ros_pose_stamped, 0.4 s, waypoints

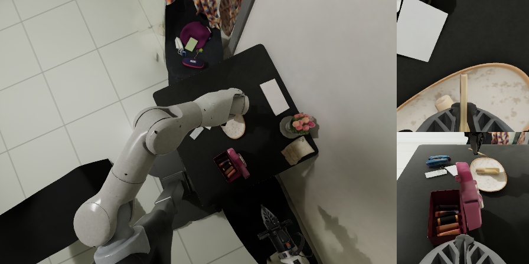R 455 -98 206, 0 87 -50, 100 0 0, 0. L 506 364 84, 1 7 -100, 53 85 7, 4. Camera 316 275 940, 4 6 -100, 91 -42 1
right_pose: {position: {x: 0.4545, y: -0.0977, z: 0.2056}, orientation: {x: -0.613, y: -0.612, z: -0.353, w: 0.354}}
right_gripper: {position: 0.0000}
left_pose: {position: {x: 0.5055, y: 0.3642, z: 0.0842}, orientation: {x: -0.275, y: -0.961, z: -0.038, w: 0.004}}
left_gripper: {position: 0.0042}

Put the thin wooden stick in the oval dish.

right_pose: {position: {x: 0.4545, y: -0.0977, z: 0.2057}, orientation: {x: -0.612, y: -0.613, z: -0.354, w: 0.354}}
left_pose: {position: {x: 0.5433, y: 0.3630, z: 0.0673}, orientation: {x: -0.139, y: -0.989, z: -0.024, w: -0.039}}
left_gripper: {position: 0.0000}
